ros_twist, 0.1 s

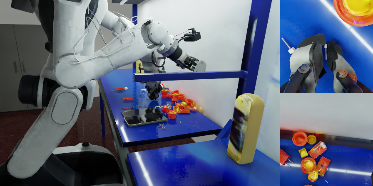R 460 -259 190, 81 8 -59, 12 -99 3, 120. L 361 -61 15, 22 21 -95, 70 -72 0, 2. Camera 29 -947 324, 26 92 -29, 96 -27 1

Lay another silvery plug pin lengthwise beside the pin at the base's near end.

right_twist: {linear: {x: 0.000, y: 0.000, z: 0.000}, angular: {x: 0.00, y: 0.00, z: 0.00}}
right_gripper: {position: 0.120}
left_twist: {linear: {x: 0.008, y: -0.003, z: 0.031}, angular: {x: 0.01, y: -0.04, z: -0.02}}
left_gripper: {position: 0.000}
